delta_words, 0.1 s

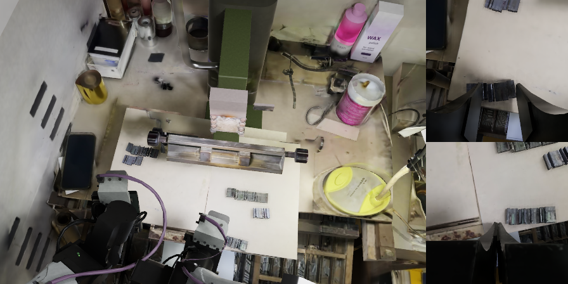R 7 862 169, 28 55 79, 94 0 -34, 0. L -192 876 250, -2 57 82, 100 0 2, 43. Camera 901, 2 90 43, 100 -2 0

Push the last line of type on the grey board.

R right 7 up 13 away 8 tipnear 1 ccw 2 L up 6 away 1 tipnear 1 open 1
